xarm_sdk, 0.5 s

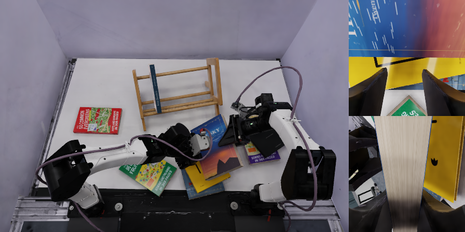R 200 -177 145, 3 79 -61, 13 -60 -79, 28. L 169 -63 93, 16 -72 -67, -98 -22 1, 48. Camera -157 14 953, 51 -1 -86, -1 -100 0
right.set_servo_cartesian([199.8, -176.9, 144.8, -127.7, -6.8, 3.4])
right.set_gripper_position(259)
left.set_servo_cartesian([168.8, -63.4, 93.4, 179.5, -47.7, -77.2])
left.set_gripper_position(448)

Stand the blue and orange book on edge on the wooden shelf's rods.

right.set_servo_cartesian([200.3, -175.0, 146.1, -126.7, -6.9, 3.3])
right.set_gripper_position(0)
left.set_servo_cartesian([169.6, -64.9, 93.9, 179.8, -48.0, -77.4])
left.set_gripper_position(454)
